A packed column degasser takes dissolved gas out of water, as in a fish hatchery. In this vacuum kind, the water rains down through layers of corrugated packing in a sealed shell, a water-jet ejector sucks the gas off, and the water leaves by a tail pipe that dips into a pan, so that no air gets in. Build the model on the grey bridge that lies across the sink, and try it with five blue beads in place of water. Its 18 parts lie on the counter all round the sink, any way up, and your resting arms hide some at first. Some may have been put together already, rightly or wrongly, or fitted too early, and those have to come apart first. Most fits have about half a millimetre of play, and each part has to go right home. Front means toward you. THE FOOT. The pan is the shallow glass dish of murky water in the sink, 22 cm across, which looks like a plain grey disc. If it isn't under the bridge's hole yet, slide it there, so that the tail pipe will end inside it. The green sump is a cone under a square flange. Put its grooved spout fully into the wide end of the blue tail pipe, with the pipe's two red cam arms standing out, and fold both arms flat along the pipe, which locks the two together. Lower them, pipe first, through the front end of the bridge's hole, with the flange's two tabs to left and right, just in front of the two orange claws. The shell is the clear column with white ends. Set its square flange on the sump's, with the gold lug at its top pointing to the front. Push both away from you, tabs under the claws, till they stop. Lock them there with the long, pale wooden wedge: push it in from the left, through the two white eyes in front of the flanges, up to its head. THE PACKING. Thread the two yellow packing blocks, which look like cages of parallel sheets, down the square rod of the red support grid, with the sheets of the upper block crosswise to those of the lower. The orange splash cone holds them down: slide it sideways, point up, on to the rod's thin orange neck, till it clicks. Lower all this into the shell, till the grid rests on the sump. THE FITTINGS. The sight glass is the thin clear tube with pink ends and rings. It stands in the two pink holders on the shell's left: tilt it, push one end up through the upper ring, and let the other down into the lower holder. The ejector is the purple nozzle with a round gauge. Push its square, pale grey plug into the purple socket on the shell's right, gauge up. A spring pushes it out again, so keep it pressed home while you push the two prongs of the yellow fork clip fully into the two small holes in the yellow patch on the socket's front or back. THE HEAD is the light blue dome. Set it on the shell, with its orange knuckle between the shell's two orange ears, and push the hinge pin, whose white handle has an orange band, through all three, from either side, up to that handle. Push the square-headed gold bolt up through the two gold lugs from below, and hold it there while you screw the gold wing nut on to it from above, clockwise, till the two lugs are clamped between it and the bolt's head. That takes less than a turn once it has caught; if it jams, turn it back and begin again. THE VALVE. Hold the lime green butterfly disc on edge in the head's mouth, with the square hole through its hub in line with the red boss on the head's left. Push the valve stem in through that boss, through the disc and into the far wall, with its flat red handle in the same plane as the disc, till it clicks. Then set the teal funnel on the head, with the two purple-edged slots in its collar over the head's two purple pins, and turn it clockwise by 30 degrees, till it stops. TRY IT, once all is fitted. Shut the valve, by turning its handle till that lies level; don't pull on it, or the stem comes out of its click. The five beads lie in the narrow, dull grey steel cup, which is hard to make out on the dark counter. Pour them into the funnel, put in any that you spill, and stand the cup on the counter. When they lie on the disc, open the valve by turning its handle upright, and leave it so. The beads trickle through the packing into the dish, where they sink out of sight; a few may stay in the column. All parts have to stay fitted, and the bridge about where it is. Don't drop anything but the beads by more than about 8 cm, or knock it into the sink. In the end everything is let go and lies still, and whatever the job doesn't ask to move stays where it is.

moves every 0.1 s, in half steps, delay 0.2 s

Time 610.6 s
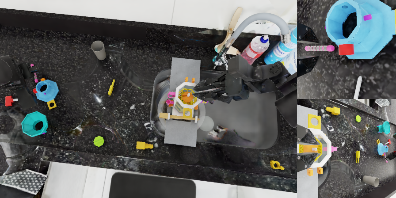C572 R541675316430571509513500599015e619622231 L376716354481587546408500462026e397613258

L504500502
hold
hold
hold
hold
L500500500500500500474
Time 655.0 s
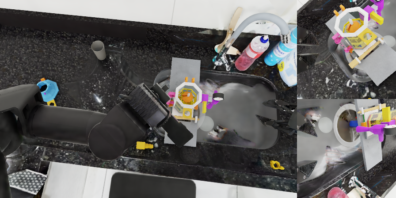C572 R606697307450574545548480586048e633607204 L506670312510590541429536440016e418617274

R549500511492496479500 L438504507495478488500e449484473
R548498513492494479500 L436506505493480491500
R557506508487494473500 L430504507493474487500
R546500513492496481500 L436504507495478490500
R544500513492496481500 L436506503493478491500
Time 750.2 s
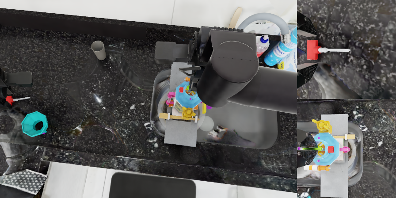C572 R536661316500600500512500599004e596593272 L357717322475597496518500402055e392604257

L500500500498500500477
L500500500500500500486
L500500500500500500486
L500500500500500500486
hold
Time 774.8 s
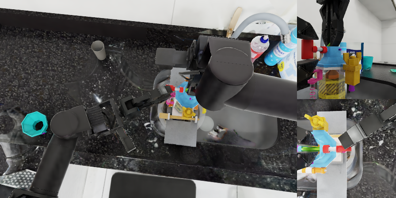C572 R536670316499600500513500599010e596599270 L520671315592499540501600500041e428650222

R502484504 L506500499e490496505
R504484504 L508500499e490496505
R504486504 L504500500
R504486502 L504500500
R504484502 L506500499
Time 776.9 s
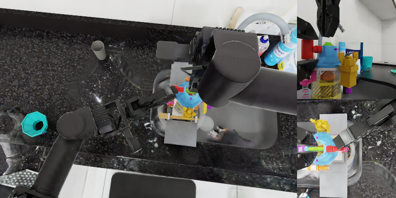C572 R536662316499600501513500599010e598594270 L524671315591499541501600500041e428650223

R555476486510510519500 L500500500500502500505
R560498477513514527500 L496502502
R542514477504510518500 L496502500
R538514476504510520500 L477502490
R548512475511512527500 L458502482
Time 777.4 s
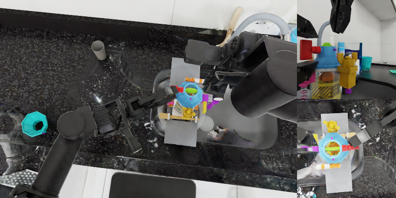C572 R547658313487599507520496598010e612599259 L524671315592499540501600500048e427650223

R544514479504510518500 L466506488
R540516476504510518500 L458508486499500506500
R544512477509512523500 L440508482497500510500
R546516479506512517500 L444510488497498510500
R540516480504510516500 L446514488494500515500
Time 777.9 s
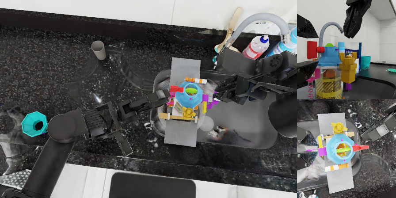C572 R556660309470594516528493596010e623608240 L516671311592501539499600500048e422648220

R540512480506510519500 L438516489490502521500
R550514479506512519500 L425518492493500525500
R550516475506512519500 L426518490493500525500
R552518476506514519500 L426520488491502525500e439458494
R554520476504514518500 L426518490491502525500e441456498
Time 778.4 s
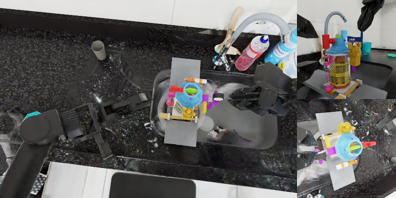C572 R566661305456586525537493592010e630612216 L501674309590518539483598493048e411642217

R554520474504514520500 L425520490491500527500
R554518474506514519500 L425518490491500527500
R552520474506514519500 L428518490493502525500
R550518475506512519500 L426516490493502525500
R552518476506514521500 L424518488491502525500
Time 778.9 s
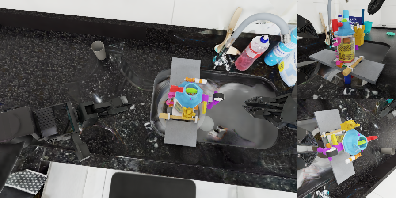C572 R578663300445576535547493588010e629614194 L483679307584541535462591485048e399632216

R550516479506514519500 L428518490491502525500
R550516479506514519500e469520453 L426518490491500525500
R550514479506512521500 L425518490491500525500
R552516478504512520500 L426516490491502525500
R533510486503510510500 L426516490491502525500
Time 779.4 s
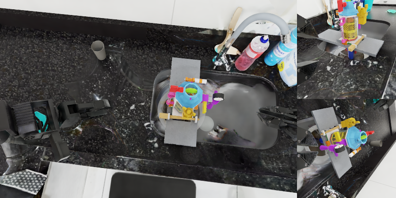C572 R588666296437563545555496583010e622620181 L467682304575558531445581479048e391623217

R513506495 L425518490491502527500
L426518490491500525500
L426516490491500525500
L424518488491502525500e477452514
L428516490490502523500e480454516
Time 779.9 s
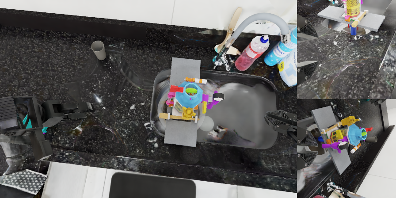C572 R594667293434557550560499580010e618622177 L448687302559577524428564473048e384612219

L426516490491500525500
L425516490491500527500
L427516492491500525500
L427514492490502523500
L426514490491502525500
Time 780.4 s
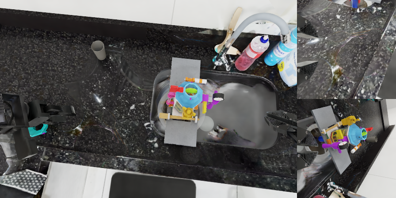C572 R594668293435557550560499580010e618622177 L432691299543589517416546470048e381604222

L428516490491500525500
L428516490490500523500
L426516490490500523500
L430516489490502523500
L455510495494502517500e496472521
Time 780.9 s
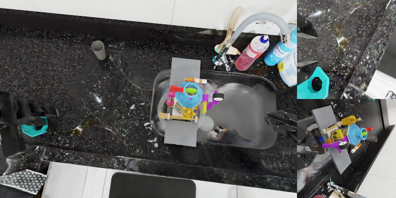C572 R594668293435557550560499580010e618622177 L412694297521597509408523468048e379597227

L462506498496500515500
L463506496495500513500
L465508494495500511500
L472506497497500510500
L476504501499500508500
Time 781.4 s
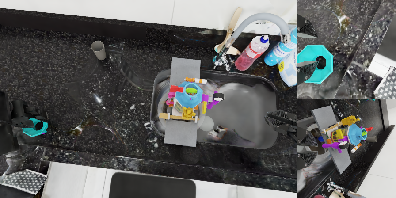C572 R594668293435557550560499580010e618622177 L401697295508600503406509467048e378591231

L480504498499502506500
L480502500499500506500e500474518
L482502500499500506500e500470520
L483504492495502507500
L484510486495502507500
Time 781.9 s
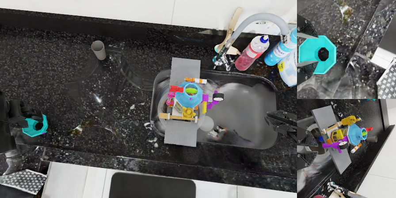C572 R594668293435557550560499580010e618622177 L396697296503600503406503467048e378587234

L489504495
L496502498
Le501492506
Le501492506
Le501492506
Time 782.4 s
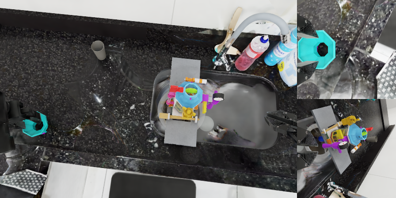C572 R594668293435557550560499580010e618622177 L394698294499600501405500468048e378584236

L498502498e501492506
Le501492506
hold
hold
hold
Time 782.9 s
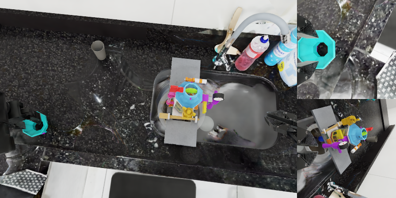C572 R594668293435557550560499580010e618622177 L394698294499600500405499468048e378584236

hold
hold
L500500500500500500540
L500500500500500500540
L500500500500500500540
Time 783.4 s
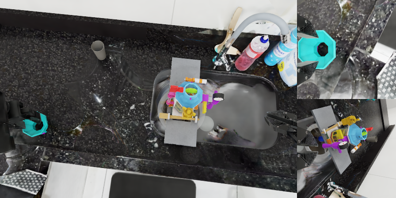C572 R594668293435557550560499580010e618622177 L394698294499600501405500468052e378584236

L500500500500500500528
L500500500500500500516
L500500500500500500508
hold
hold
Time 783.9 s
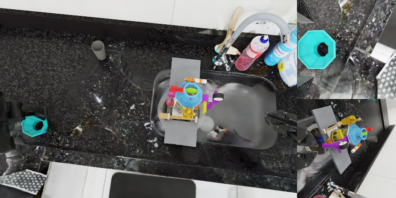C572 R594668293435557550560499580010e618622177 L394698294499600501405500468101e379584236

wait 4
L500518500498498498500
L500532500
L495526490
L497524488
L499526494
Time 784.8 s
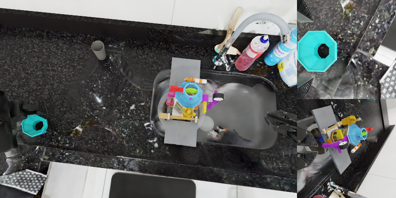C572 R594668293435557550560499580010e618622177 L394702295500600501406501467102e379582240

L499524492
L499516488
L499512492
L499514494
L499516494
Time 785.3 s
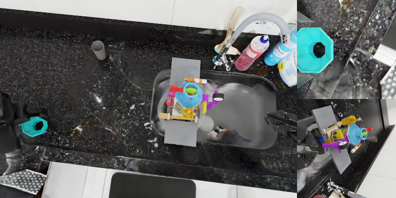C572 R594668293435557550560499580010e618622177 L394706295500600500405500467102e381580245

L499518494
L499516494
L499510494
L501504494
hold
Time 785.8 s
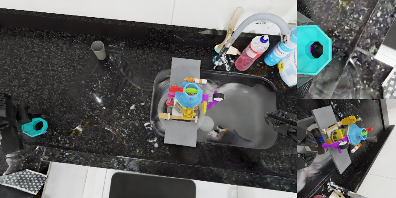C572 R594668293435557550560499580010e618622177 L394709295500600500405500467102e382580248

hold
L502500498500498498472
L502500498500498498472
L500500498500500500476
L500500498500500500486
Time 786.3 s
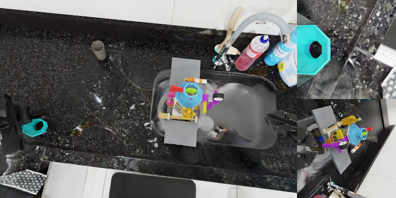C572 R594668293435557550560499580010e618622177 L394710294500600500406500467094e382580248

L500500500500500500486
L500500500500500500486
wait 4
L502472502
L506442501
L536442514
L561454524504498496490
L573460520
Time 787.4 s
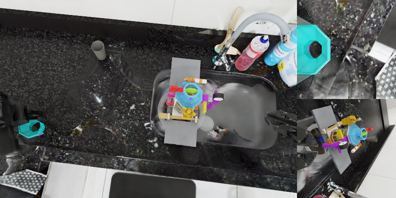C572 R594668293435557550560499580010e618622177 L394705292499600498405498468090e380581243

L541476512
L543476511
L556472512500498500490
L572466514
L545476511
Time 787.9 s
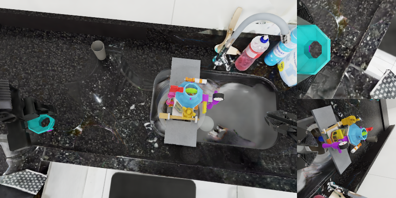C572 R594668293435557550560499580010e618622177 L406697295500600498406500466090e380581241

L545478509
L557472510498500500490
L572466510
L543480507
L543480505
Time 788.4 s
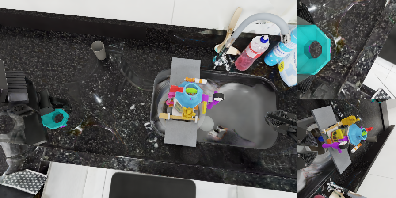C572 R594668293435557550560499580010e618622177 L422689298501600498406500465090e382577246

L557474506498498500490
L572466510
L545480505
L545480505
L557476506
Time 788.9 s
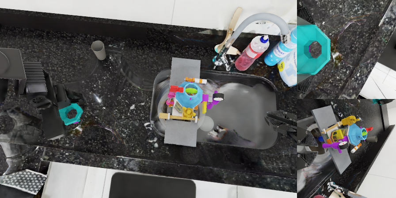C572 R594668293435557550560499580010e618622177 L435683300501600497407500464090e385572254

L570468511
L545480503
L545480503498502500490
L557474506
L570468511
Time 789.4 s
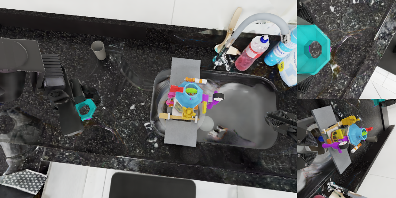C572 R594668293435557550560499580010e618622177 L447678301501600496407500464090e390567261

L545480505
L545480503498502500490
L557476506
L570468511
L547480505
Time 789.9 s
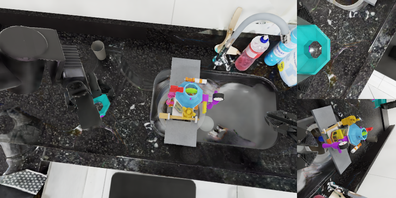C572 R594668293435557550560499580010e618622177 L460672303502600495407500463090e397563268

L547480505500500500490
L557476506
L570468511500502500490
L547480505
L547480507498502500490
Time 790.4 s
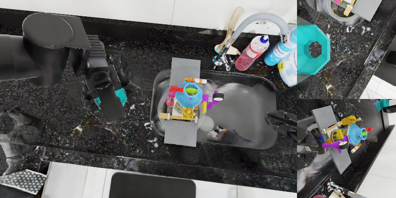C572 R594668293435557550560499580010e618622177 L474665305502600495407500462090e406559275

L557476506
L570468513
L547480505
L547482507500500498490
L559480508
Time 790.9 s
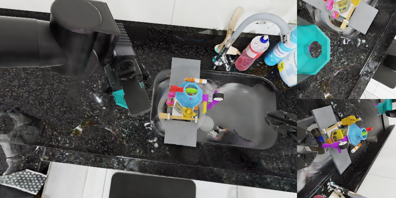C572 R594668293435557550560499580010e618622177 L487659307502600494407499463090e416556281

L574474512
L549484505
L549490507498500500490
L561490510
L578486512
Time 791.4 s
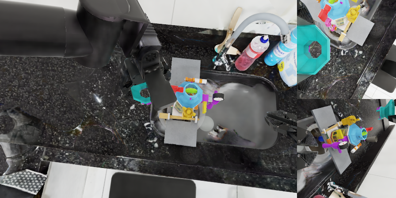C572 R594668293435557550560499580010e618622177 L499654309503600493407500463090e424554285

L551492505
L551498507
L562500511
L578500514498500500490
L553500506
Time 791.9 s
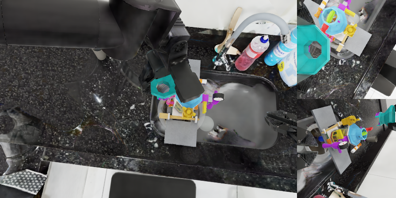C572 R594668293435557550560499580010e618622177 L514652312502600492408499462090e437555289

L551504507
L555504508
L559504506498500498490
L549504503e533534509
L535504504e523534508
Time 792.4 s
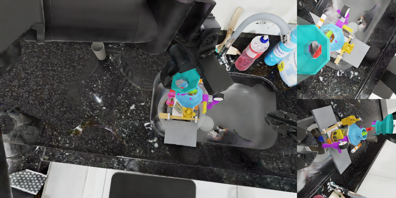C572 R594668293435557550560499580010e618622177 L528652316502600492408499461090e450558291

L526514499
L518518498
L514518499
L512516499
L510516499e503530506
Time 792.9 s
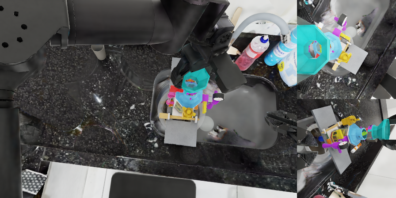C572 R594668293435557550560499580010e618622177 L534654317503600491408499461090e455563293

L510516499e501532506
L512514497
L506510499
L504504498
L504500498
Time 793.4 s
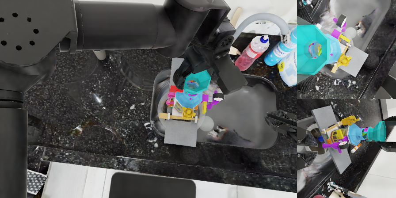C572 R594668293435557550560499580010e618622177 L536658317503600491408499461090e457568293

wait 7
L498502502
L494502503
L494504501
L496508500
L496510500e490522503
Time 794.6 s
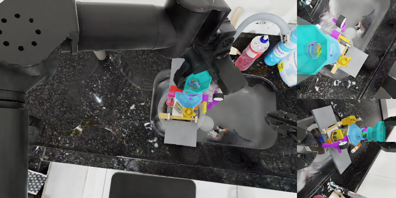C572 R594668293435557550560499580010e618622177 L536658317503600491408499461090e457569293

L496512500e490526503
L499508494
L499504494
L498500496
L498500496
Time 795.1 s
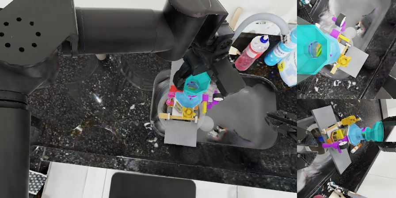C572 R594668293435557550560499580010e618622177 L536660317503600491408499461090e456572294

L500500498502498500490
L500500498506498501490e492508501
L500500498508500503490e494508501
L499502492506500501490
L497504494508500501490
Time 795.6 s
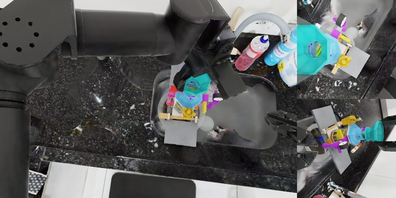C572 R594668293435557550560499580010e618622177 L536660316502600494408500460090e456573294

L498502496508500503490
L498502498
L500504500
L498504502e494518501
L498504502e492522501
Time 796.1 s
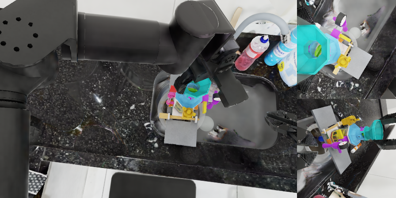C572 R594668293435557550560499580010e618622177 L536661315500600500408500460090e456573294

L498508500
L498510500
L498510502
L498510502
L498510500
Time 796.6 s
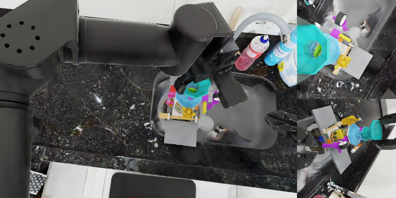C572 R594668293435557550560499580010e618622177 L537662316500600500408500461090e456576294

L498510500
L498508500e494516501
L498504500e494514501
hold
hold
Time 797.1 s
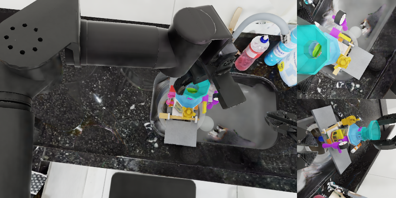C572 R594668293435557550560499580010e618622177 L536664316500600500408500461090e456577294

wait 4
L498502500500510500490
L498502502500520500490
L498502502500526500490
L498502502500528500490
L498502502502528500490
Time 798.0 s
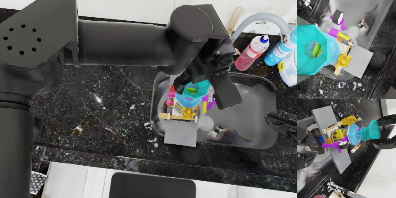C572 R594668293435557550560499580010e618622177 L536664315501600500405501470090e455578294

L498502502502528500490
L500502502502526502490
L500502504500526502490e510514499
L500502502500524502490e508516499
L500502502500518500490
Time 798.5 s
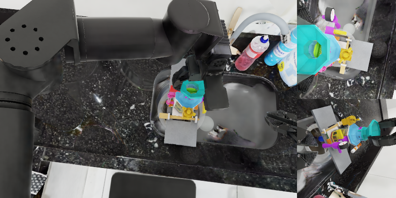C572 R594668293435557550560499580010e618622177 L536664316501600500400501494090e456578294

L502502502502516500490
L502502502502514500490
L500502502500512500490
L500502502500510500490
L500502502502508502490
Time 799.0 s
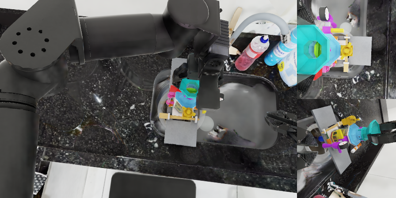C572 R594668293435557550560499580010e618622177 L536664316501600500400501509090e457580294

L500502502502508502490e506516499
L500502502500508502490e504518500
L500500500500500500490
L500500500500500500490
hold
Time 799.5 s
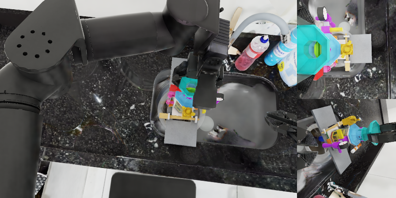C572 R594668293435557550560499580010e618622177 L536664316501600500401501515090e458582294

hold
hold
hold
L500500500500500500514
L500500500500500500511
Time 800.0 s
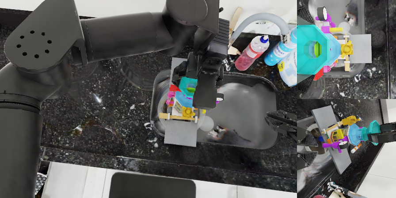C572 R594668293435557550560499580010e618622177 L536664316501600499401501515090e458582294

L500500500500500500509
hold
hold
hold
hold
